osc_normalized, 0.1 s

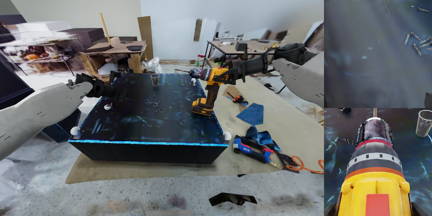R 581 -187 237, 31 84 -45, 93 -36 -3, 62. L 620 281 110, 65 -30 -70, -42 -91 -1, 89. Base. Head 0 43. Camera 157 62 450, 72 0 -69, -1 -100 -1

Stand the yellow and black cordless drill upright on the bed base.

[-0.002, 0.016, -0.006, 0.008, -0.008, 0.007, 0.54, 0.000, 0.000, 0.000, 0.000, 0.000, 0.000, -0.98, 0.000, 0.000, 0.000, 0.000, 0.000]
